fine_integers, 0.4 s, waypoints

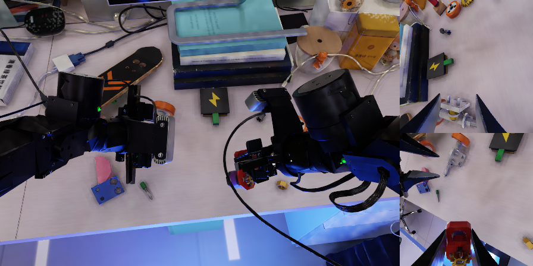R 278 -82 145, 34 52 -78, 31 -85 -43, 27. L 365 50 96, 25 -74 -62, -84 16 -53, 40. Camera 77 17 605, 49 -5 -87, -11 -99 0
27834,-8211,14463,-25445,-2989,-5803,2666,36532,4966,9585,14548,-22177,12349,3952

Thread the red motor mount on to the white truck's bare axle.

27777,-8448,14469,-23661,-13603,-8716,0,36686,5037,9386,4090,-29875,13985,2618
